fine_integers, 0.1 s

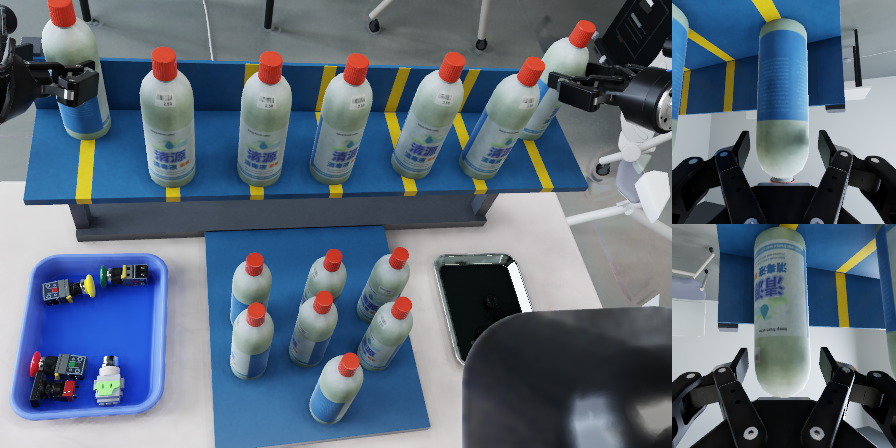R 609 -302 465, 81 33 -48, -36 93 2, 72. L 570 374 464, 83 -28 -49, 32 95 0, 72. Camera -7 193 994, 54 -20 -82, -10 -98 17
60940,-30173,46451,-3674,20483,2523,7234,56983,37405,46367,3314,20640,-1992,7198

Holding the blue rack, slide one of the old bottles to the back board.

58425,-30965,46294,-2684,20172,3324,7270,54514,37237,45890,2965,20927,-1748,7254
